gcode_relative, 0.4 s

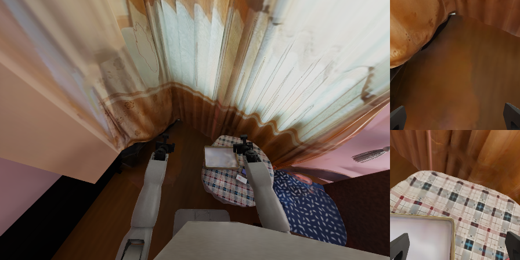R 587 -283 221, 77 -8 -63, 3 -99 16, 89. L 588 289 218, 76 7 -65, -5 -99 -17, 89. Base. Camera 162 60 966, 60 1 -80, 1 -100 0

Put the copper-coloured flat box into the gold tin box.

T1 G91 G1 X-39.5 Y-25.6 Z-17.3 A0.8 B4.0 C-6.4 S89.2
T2 G91 G1 X0.0 Y0.0 Z0.0 A0.0 B0.0 C0.0 S89.8
M100 (base) 0.3 -0.1 0.0
